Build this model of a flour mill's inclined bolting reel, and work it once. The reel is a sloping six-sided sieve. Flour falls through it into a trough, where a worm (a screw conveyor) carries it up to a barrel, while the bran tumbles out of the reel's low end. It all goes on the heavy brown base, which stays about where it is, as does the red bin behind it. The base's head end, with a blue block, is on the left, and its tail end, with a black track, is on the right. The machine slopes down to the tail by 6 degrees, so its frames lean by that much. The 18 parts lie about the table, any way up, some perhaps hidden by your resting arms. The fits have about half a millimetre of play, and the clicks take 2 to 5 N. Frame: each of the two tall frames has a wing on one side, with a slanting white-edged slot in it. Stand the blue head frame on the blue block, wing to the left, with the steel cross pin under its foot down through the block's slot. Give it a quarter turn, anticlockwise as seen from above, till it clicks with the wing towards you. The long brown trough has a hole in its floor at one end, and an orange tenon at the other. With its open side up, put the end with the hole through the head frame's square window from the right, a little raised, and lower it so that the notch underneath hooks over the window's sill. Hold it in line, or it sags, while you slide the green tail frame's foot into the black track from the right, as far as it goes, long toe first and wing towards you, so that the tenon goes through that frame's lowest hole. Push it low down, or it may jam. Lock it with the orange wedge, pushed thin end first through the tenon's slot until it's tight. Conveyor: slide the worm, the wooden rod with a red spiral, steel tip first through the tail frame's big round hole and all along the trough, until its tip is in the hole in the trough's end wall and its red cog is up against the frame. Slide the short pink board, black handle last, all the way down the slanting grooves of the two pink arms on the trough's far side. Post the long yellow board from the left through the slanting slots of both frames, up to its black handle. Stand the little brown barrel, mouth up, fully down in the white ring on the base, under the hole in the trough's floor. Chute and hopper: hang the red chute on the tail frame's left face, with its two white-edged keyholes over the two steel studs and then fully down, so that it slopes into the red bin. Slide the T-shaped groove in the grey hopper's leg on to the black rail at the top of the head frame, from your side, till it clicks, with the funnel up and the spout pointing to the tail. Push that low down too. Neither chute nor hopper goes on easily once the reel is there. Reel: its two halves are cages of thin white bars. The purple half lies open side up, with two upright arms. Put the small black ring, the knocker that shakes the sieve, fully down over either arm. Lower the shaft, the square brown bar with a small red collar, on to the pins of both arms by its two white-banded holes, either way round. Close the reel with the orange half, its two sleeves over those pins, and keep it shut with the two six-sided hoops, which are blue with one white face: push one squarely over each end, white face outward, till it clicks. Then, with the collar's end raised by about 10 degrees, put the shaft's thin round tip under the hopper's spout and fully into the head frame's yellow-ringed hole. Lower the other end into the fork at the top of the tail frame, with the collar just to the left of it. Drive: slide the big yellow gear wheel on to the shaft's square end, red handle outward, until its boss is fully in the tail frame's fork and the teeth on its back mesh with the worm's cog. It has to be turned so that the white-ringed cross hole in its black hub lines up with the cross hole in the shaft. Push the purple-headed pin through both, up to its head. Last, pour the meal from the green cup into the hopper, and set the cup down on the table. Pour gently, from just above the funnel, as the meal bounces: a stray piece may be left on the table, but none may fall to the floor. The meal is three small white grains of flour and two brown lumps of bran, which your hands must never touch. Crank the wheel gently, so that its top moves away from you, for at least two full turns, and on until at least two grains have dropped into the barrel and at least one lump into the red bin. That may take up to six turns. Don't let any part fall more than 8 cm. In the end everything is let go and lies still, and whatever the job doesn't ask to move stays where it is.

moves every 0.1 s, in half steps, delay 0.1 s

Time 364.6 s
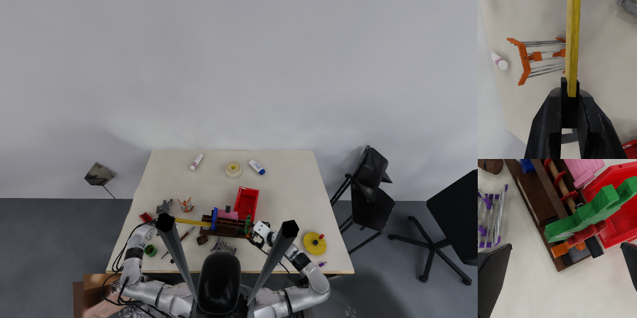C549 R516732338436562546551489586082e566690278 L418735354530569566486572432010e410693281

L496494502502498500490
L496492502
L498494502
L500494502
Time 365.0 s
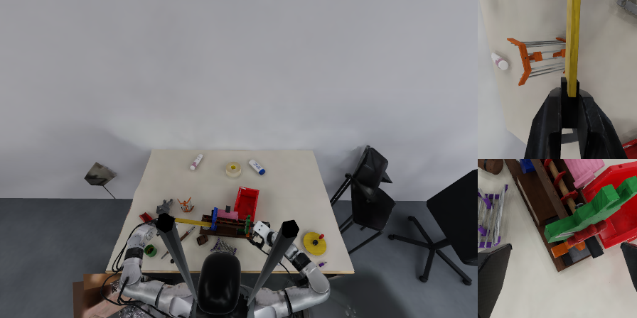C549 R516732338436562546551489586082e566690278 L418734354530569566486572432010e410693281

L502496502
L502496502
L504496504
L506496504
